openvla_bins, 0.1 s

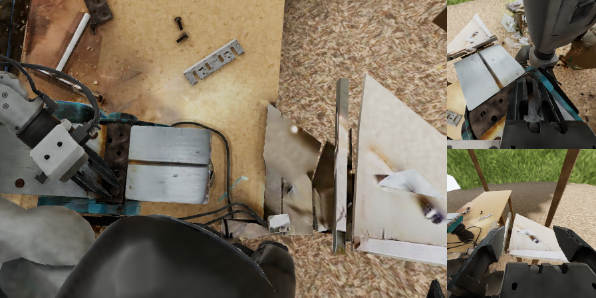R 281 161 511, 4 -91 42, 100 6 3, 80. L -152 52 609, 65 65 39, -67 73 -11, 11. Camera 761, 0 -16 -99

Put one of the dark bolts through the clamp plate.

128 128 128 128 128 128 255 128 129 128 128 128 129 0
